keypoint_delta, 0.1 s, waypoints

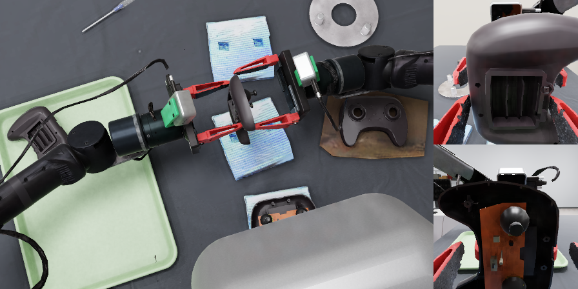R 53 832 264, -94 -18 -29, -29 1 96, 88. L 22 842 255, 96 0 29, 29 0 -96, 65. Camera 1002, 0 98 22, 100 0 0

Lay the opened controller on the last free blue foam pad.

R486496496501499498499498498 L500501500489499539513499461
